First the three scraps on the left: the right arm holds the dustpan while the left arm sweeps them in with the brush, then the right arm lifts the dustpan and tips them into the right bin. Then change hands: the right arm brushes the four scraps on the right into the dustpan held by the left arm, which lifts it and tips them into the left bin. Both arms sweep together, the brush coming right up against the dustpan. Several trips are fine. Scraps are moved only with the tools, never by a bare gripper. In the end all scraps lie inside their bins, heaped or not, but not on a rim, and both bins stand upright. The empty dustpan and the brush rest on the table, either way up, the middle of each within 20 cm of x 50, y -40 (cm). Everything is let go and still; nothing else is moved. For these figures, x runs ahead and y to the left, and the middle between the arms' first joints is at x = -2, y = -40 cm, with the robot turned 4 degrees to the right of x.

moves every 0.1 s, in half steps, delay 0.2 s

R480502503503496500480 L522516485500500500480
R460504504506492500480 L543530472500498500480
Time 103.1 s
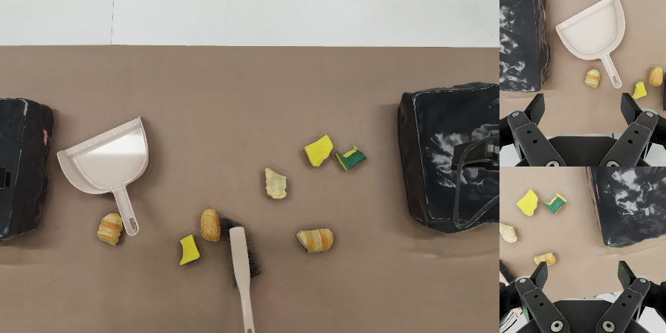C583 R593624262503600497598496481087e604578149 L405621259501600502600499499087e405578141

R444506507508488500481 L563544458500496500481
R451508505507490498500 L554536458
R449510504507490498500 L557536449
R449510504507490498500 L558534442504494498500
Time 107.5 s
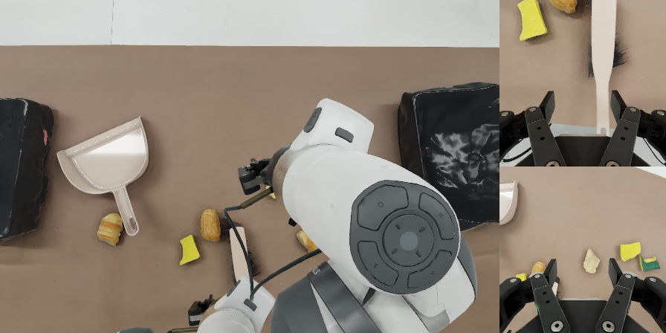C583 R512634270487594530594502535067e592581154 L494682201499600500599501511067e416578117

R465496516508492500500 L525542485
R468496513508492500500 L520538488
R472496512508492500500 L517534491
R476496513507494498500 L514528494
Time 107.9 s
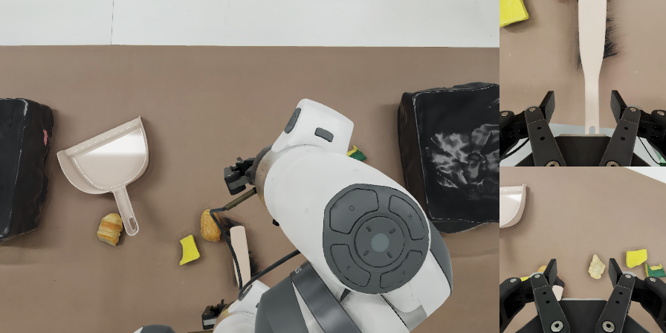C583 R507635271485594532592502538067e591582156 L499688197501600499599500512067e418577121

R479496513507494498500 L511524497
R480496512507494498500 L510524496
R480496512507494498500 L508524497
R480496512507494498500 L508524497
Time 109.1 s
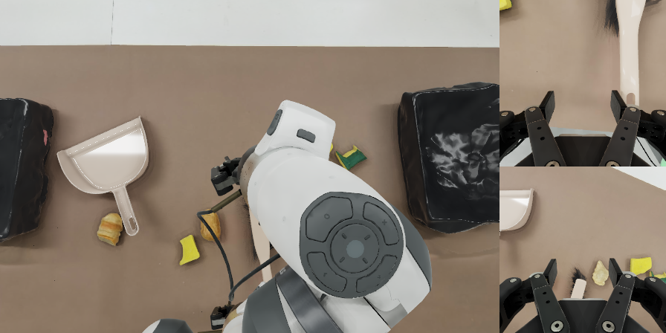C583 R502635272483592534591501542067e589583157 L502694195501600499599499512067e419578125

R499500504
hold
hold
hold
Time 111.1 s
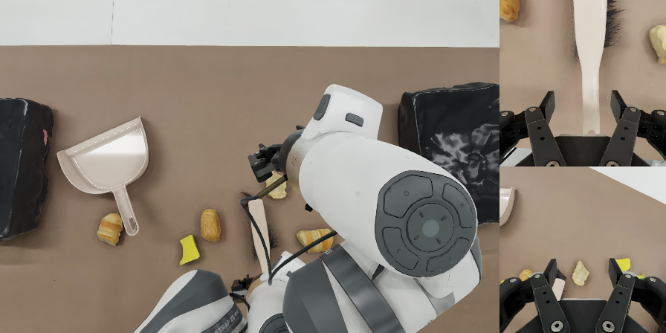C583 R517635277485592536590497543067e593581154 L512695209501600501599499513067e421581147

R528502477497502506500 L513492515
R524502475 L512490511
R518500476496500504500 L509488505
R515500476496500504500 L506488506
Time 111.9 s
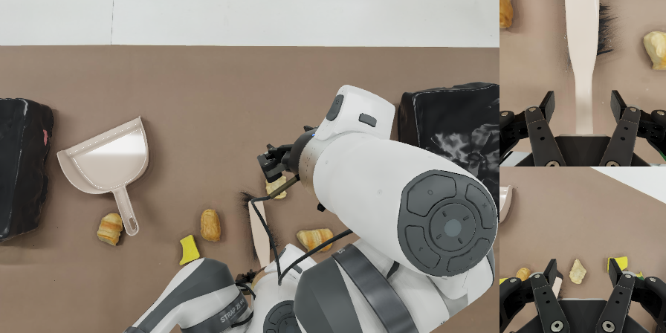C583 R520635277484592536590498543067e594580152 L514696212500600500599500513067e422582151

R504500490
R501502496
hold
R496502504
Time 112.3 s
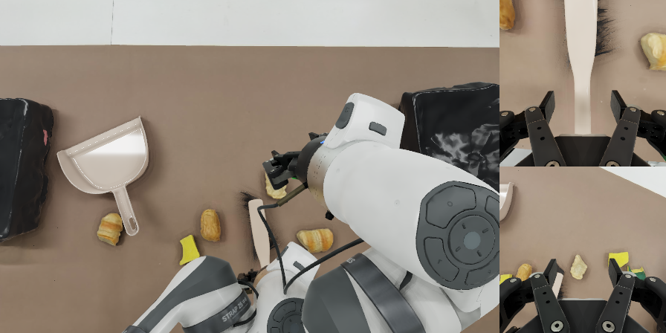C583 R522635274484592535591500542067e595579149 L515694212500600500599500513067e422583152

R497500506
R497500506
R496500504
R496500504
R496500504
R496500504
R496500504
R496500504
R496500504
R496500504
R496500504
R496500504
R497500503
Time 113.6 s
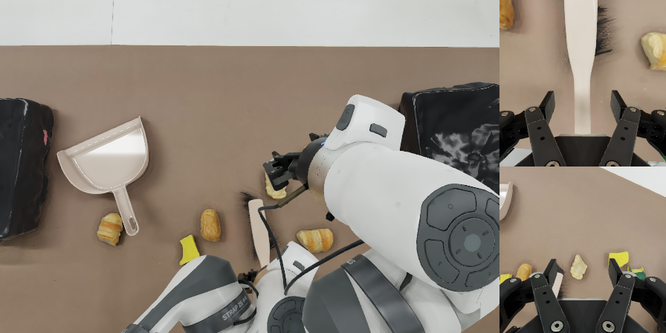C583 R522635274484592535591500542067e595579149 L515695212500600499599500513067e422583152

hold
hold
hold
hold
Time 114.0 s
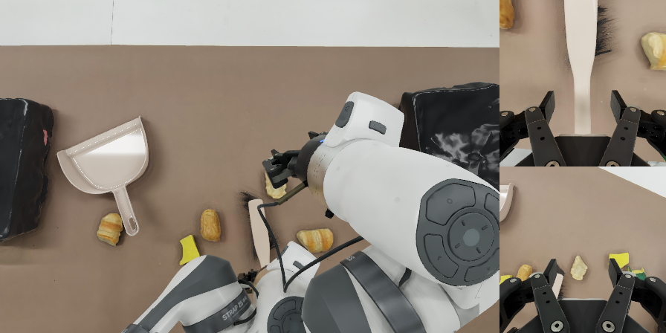C583 R521635275483592535591500542067e595579150 L515695212500600499599500513067e422583152

hold
L499518501
L499534501
L499546501
L500552500
L501552501
L503548500
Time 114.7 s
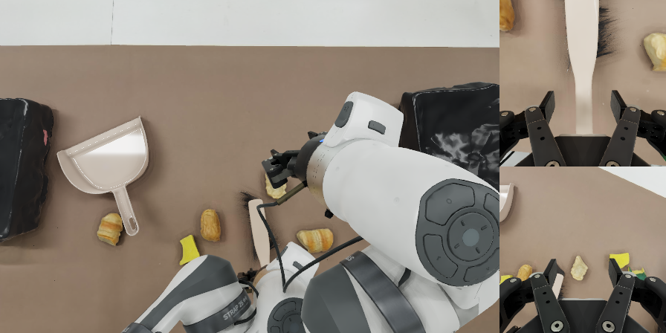C583 R521635275483592535591500543067e595579150 L514697212499600500599501513067e422583153

L504542501
L504538501
L504536501
L503536500
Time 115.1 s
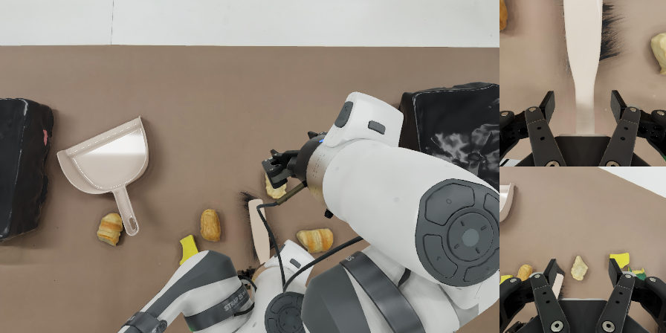C583 R521635275483592535590500543067e595579150 L514701213499600500599501513067e422584156

L503530500
L503526500
L503520500
L503518500
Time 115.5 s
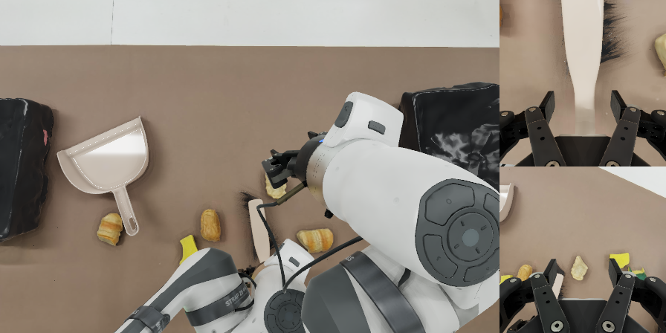C583 R521635275483592535590500543067e595579150 L514704213499600500599501513067e423585157

L503516500
L503516500
L503514500
L501512499
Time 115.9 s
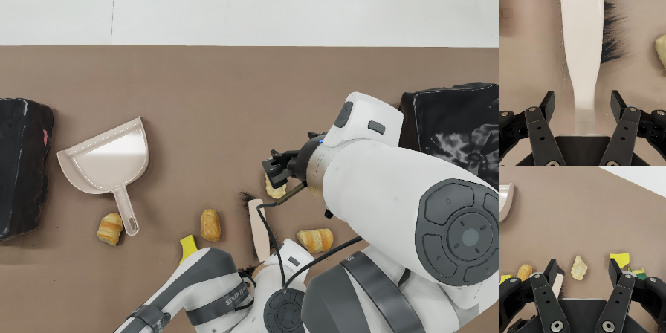C583 R521635274483592535590500543067e595579150 L514705213499600500599501513067e423585158

L501506499
hold
hold
hold
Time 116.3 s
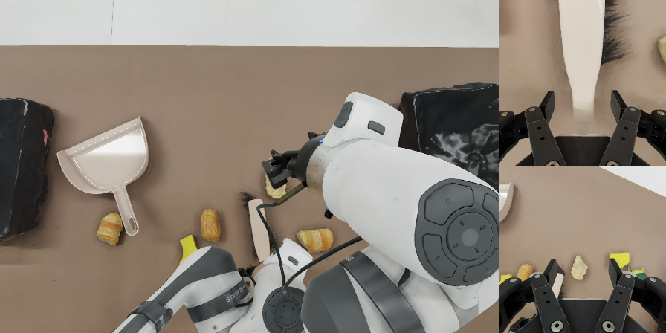C583 R521635274483592535590500543067e595579150 L514707212500600499599500513067e423586159

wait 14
L499496501500500500460
L499496501500500500460
L499496501500500500460
L499498501500500500460
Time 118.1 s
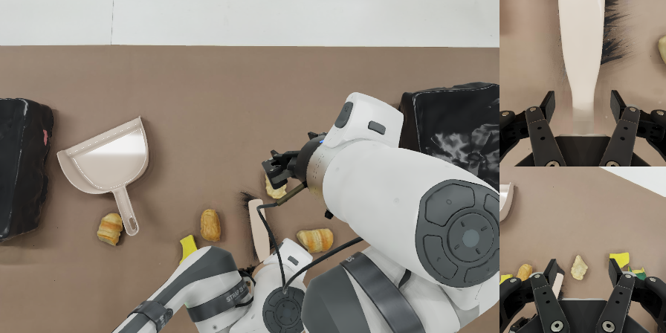C583 R521635274483592535590500543067e595579150 L514707212500600499599500513066e423586159

L500498500500500500462
L500500500500500500474
L500500500500500500476
L500500500500500500476
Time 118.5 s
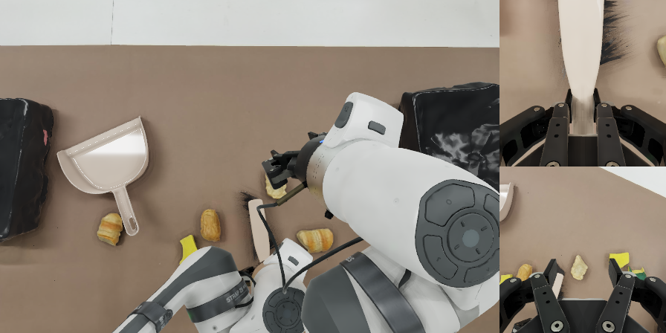C583 R521635274483592535590500543067e595579150 L514706213500600500599500513023e423586158

L500500500500500500476
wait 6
L492470503500502500490
L485442505500504500490
L478418506500506500490
L458412509497512500490
L439416511497516500490
L428426514497518500490
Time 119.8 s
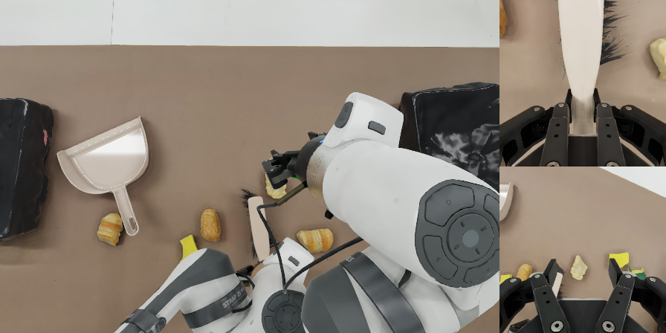C583 R521635274484592535590500543067e595579150 L513700214500600501599500512023e422584155

L417444515497520500490
L408460515496522499490
L404472513496524499490
L401476516496524499490
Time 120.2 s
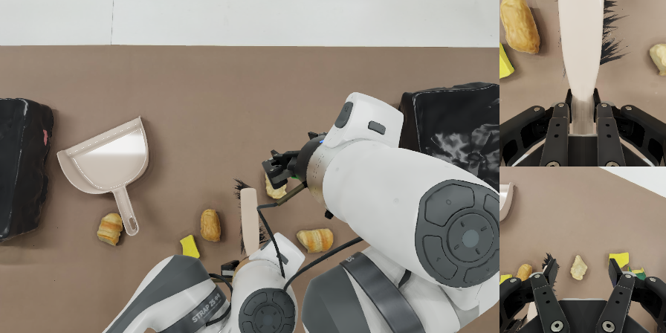C583 R521635274484592535590500543067e595579150 L504688219500600502600500503023e419580145

L401476516497524500490
L403474515496526499490
L406474515496526499490
L406474515497526497490
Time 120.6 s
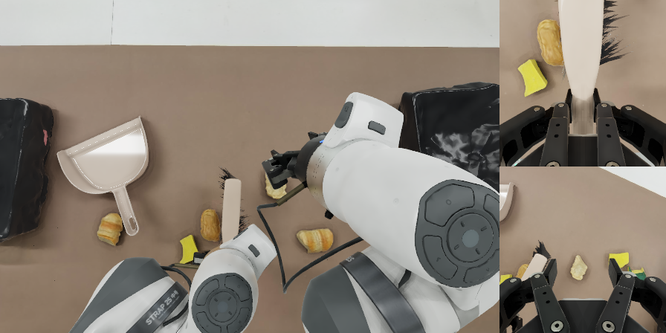C583 R521635274484592535590500543067e595579150 L491684224499600501600501491023e417578137

L407476513497524497490
R474514492 L407476513496524496490
R450528483 L408476512496526496490
R427540478 L410476513496526496490
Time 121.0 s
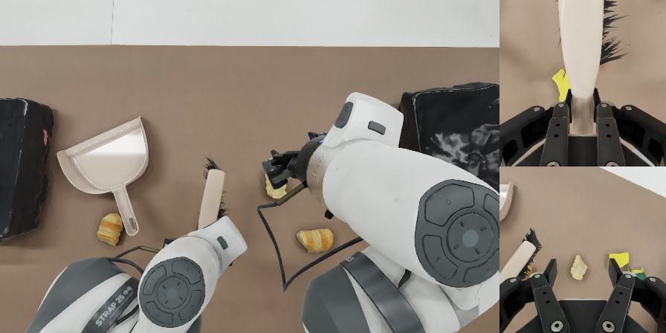C583 R521635274484592535591500542067e595579149 L477679229498600501598502478023e416577132

R410548478 L413478513496526496490
R403552485 L415478513496526496490
R402554489 L415478513496526496490
R402554492503498506500 L415478513496526496490
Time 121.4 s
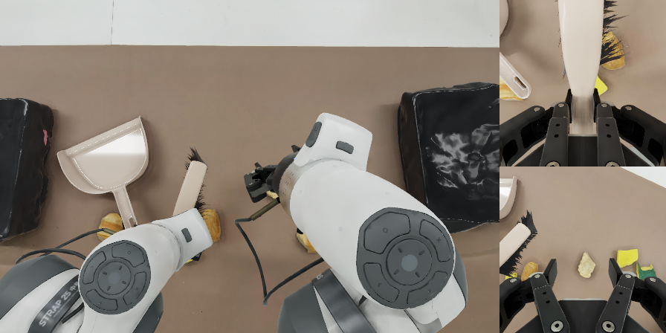C583 R513640269486593535591498542067e593580150 L463675234498600501594503466023e414577128

R402554492502498507500 L417478515497526494490
R402552492500498506500 L418478516497526494490
R404550491 L417476517496526496490
R399548492 L417476517496526496490
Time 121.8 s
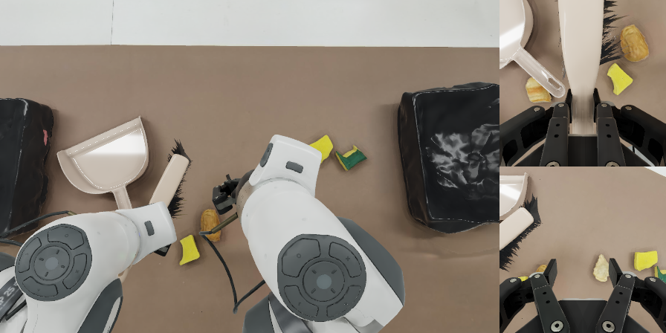C583 R501647265486593535591498542067e590581153 L449671239498600502589503455023e413577127

R397544495502498507500 L418474522496526496490
R394544495502498507500 L417472526496528496490
R394546495502498507500 L416472527497528497490
R394546495499498507500 L416474530496528499490
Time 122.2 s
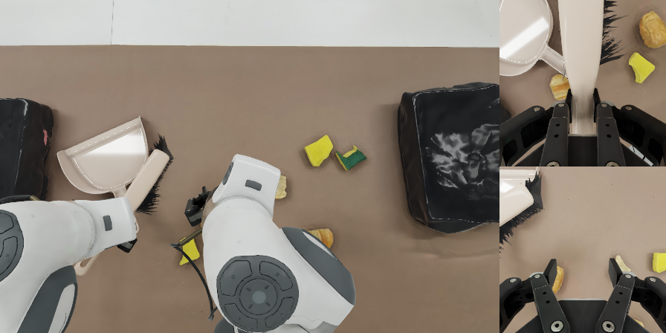C583 R490655260486593535591497542067e586584156 L436667242499600501584502445023e411576126

R392546497499500507500 L416474530496528499490
R392546497499500507500 L414476532496528499490
R392548497499500507500 L413478536496530499490
R392548497499500507500 L412484540494530500490
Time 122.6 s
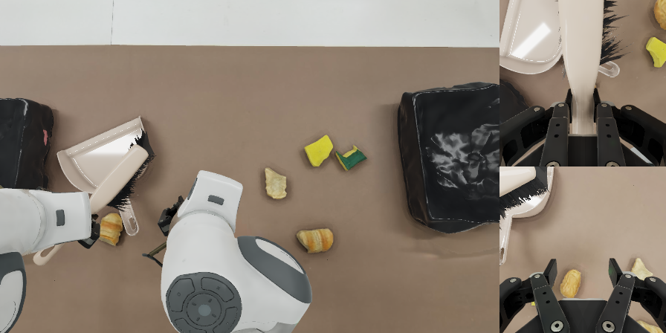C583 R477662256486592536591497542067e581588161 L423662246500600502576501436023e410576127

R395550497499500507500 L412490543494530500490
R397548498 L413496547494530500490
R397550498 L423524546493526499490
R398550499 L434548542493524499490
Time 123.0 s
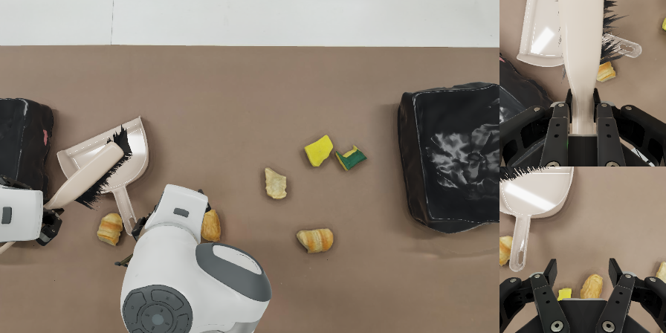C583 R464669252485592536590498543067e574593165 L410657250500600503567502426023e408576128

R400552498 L443568539493522499490
R402554498 L461558535494516500490
R404554499 L477544530497512500490
R410552502 L489528523497508500490
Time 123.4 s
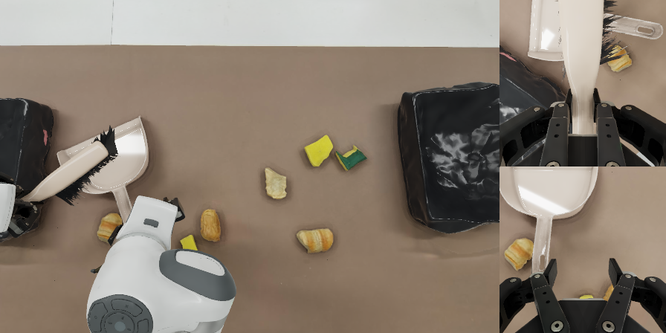C583 R451676248484592536590499543067e566600168 L400660253500600501560501420023e406576133

R428542506 L493516519499506499490
R439542514 L495512517500506500490
R454540519 L495514517500506500490
R459538522 L493514516
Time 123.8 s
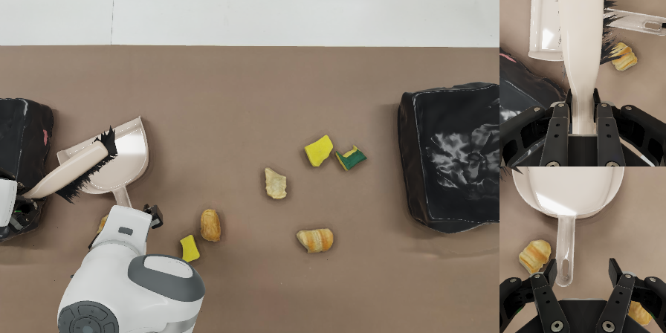C583 R440682245484592536590499544067e558608169 L398663254500600500559500419023e405577135

R465536522 L496512513
R468532519 L496508510
R472528518 L497504506
R475526518
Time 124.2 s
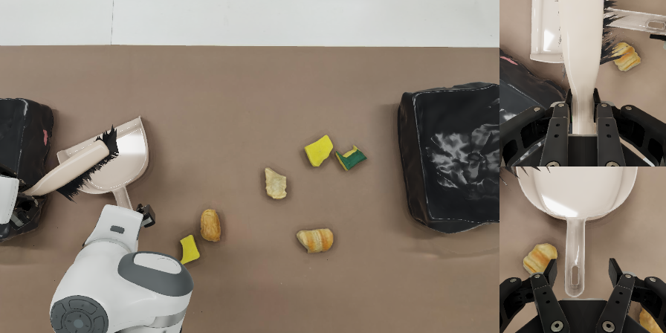C583 R436687245483592536590499544067e554613170 L398665256500600500557500418023e405577137

R478524517 L500496497
R479524516 L501496496
R479524516 L501496496
R485520516 L500498494
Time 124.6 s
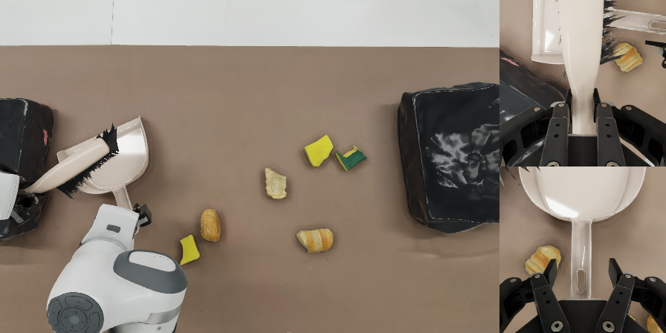C583 R434689246483592535590499544067e552616171 L398665257500600500557500418023e404577138

R488516516 L500498494
R490512516 L500498494
R493510516 L500498494
R493510516 L500498494
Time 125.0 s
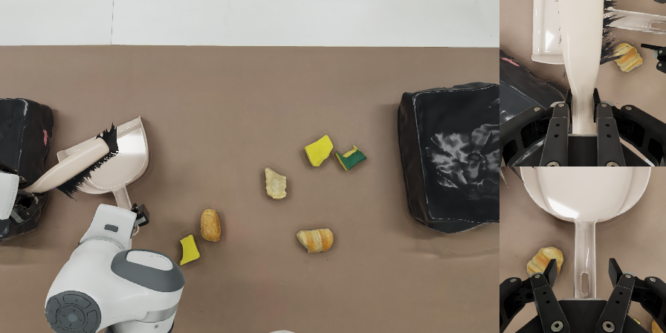C583 R432691246483592535590500544067e550619171 L398665257500600500557500418023e404577138

R493512516 L500498494
R493512513 L500498494
R495508509 L500498494
R494504503 L500498494
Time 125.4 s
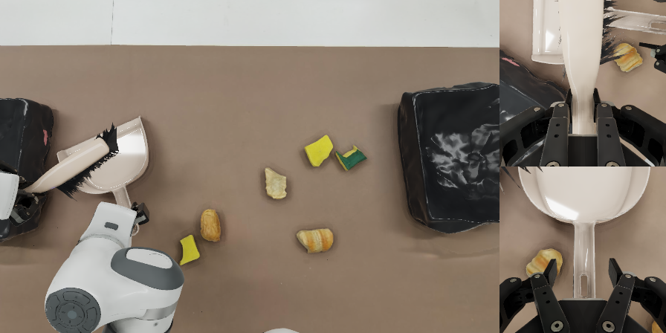C583 R432691247483592535590500543067e550620171 L398665257500600500557500418023e404577138

L500498494
R500496497 L500500494
R501496496 L500500494
R503498497 L500502494
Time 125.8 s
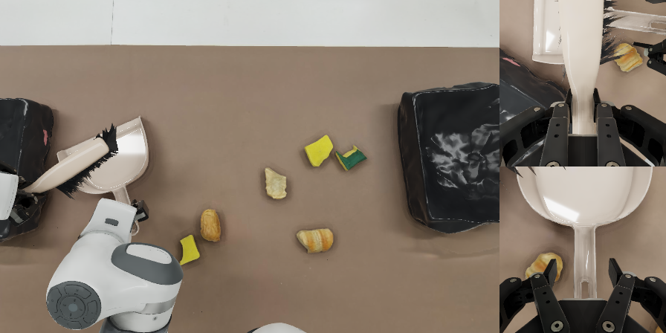C583 R431693248483592535591500542067e549622172 L398665257500600500557500418023e405577138

R503498497 L500504494
R503498497 L501502496
R503498497
hold
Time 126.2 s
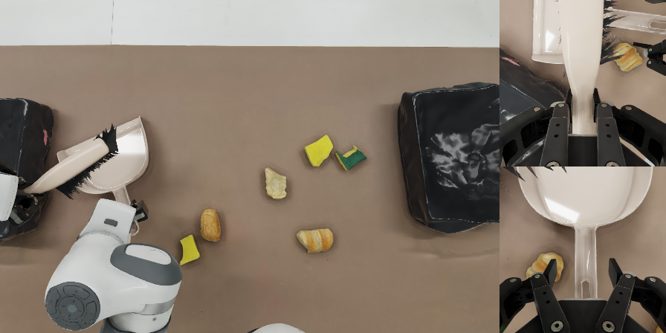C583 R431692248483592535591500542067e549622172 L398665257500600500557500418023e405577138

hold
R503498500
R504498501
R504498501
R503498500
R503498500
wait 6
R500520506
R497534511
R493542516
R488546519
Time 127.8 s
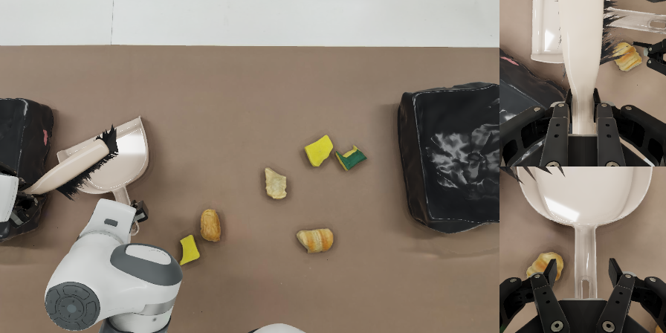C583 R431693248483592535591500542067e549622172 L398665256500600500557500418023e405577138

R483542520
R479536522
R478528523
R475526523504498504500
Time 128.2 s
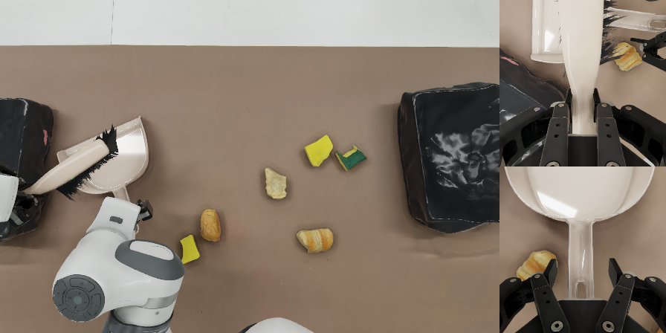C583 R432698248485593534591499542067e548624173 L398665256500600500557500418023e405577138

R474524525504498504500
R474526525504498504500
R474522522504498504500
R475516518504496504500
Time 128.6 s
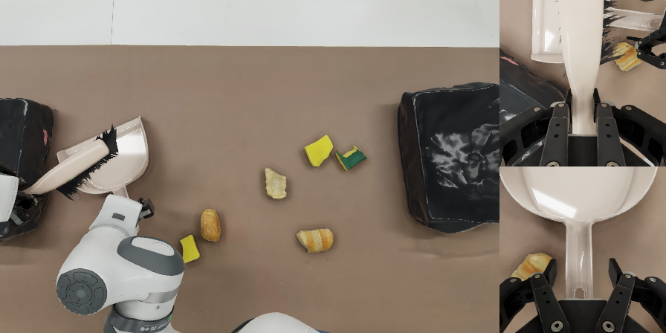C583 R432701249486593534591499541067e548626173 L398665256500600500557500418023e405577138

R475510515504496504500
R475506512504496504500
R475506512504496504500
R476506510504496504500
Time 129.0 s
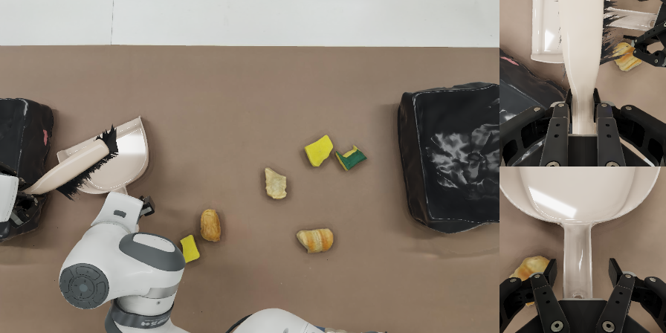C583 R432702250486593534591499541067e547628174 L398665256500600500557500418023e405577138

R479506510504498504500
R482502510
R489496509
R494492506
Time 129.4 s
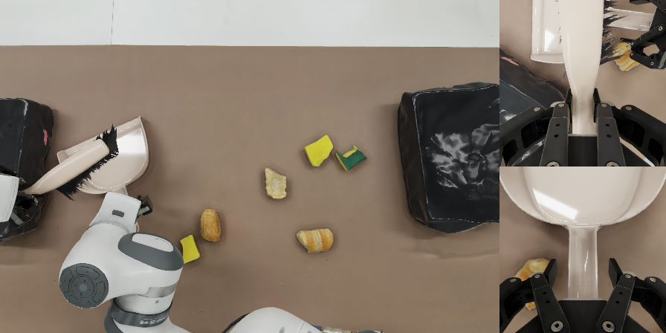C583 R430704251484593535590499543067e546630174 L398665256500600500557500418023e405577138

R500492503
R503496500
R504500498
R504502496
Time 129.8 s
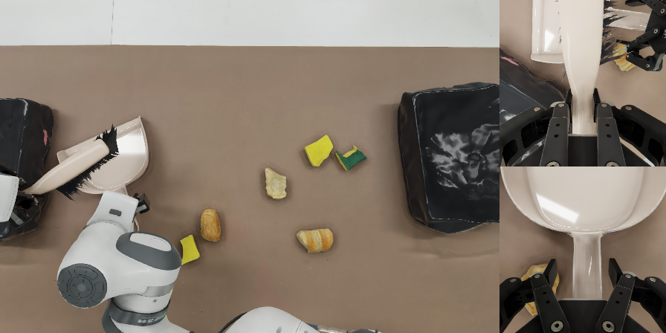C583 R429703252483592536590500543067e545632173 L398665256500600500557500418023e405577138

R504502496
R504502496
R504502496
R504502496
R504502496
R504500496
R504500496
R503498497
R503498497
R503496497
